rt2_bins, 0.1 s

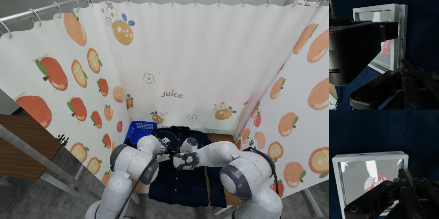R 432 -39 43, 1 21 -98, 8 98 21, 7. L 491 -24 20, -5 -66 -75, 7 75 -66, 1. Camera -50 42 1152, 70 3 -71, 4 -100 -1

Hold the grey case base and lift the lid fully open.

0 128 128 128 128 128 128 255 128 128 128 128 128 128 254
